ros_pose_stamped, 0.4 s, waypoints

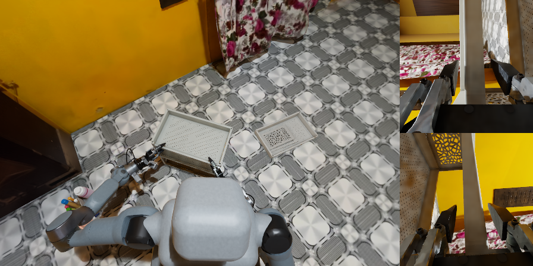R 341 -18 383, 85 53 0, 0 0 100, 47. L 427 241 380, 64 -77 0, 0 0 -100, 46. Camera 7 14 1444, 43 2 -90, 2 -100 -2
right_pose: {position: {x: 0.3407, y: -0.0180, z: 0.3827}, orientation: {x: 0.343, y: 0.618, z: 0.620, w: 0.341}}
right_gripper: {position: 0.0472}
left_pose: {position: {x: 0.4266, y: 0.2409, z: 0.3796}, orientation: {x: -0.238, y: 0.666, z: -0.665, w: 0.242}}
left_gripper: {position: 0.0458}

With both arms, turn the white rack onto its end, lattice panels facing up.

right_pose: {position: {x: 0.3465, y: -0.0134, z: 0.3815}, orientation: {x: 0.340, y: 0.619, z: 0.619, w: 0.343}}
right_gripper: {position: 0.0416}
left_pose: {position: {x: 0.4296, y: 0.2362, z: 0.3806}, orientation: {x: -0.238, y: 0.666, z: -0.666, w: 0.235}}
left_gripper: {position: 0.0412}
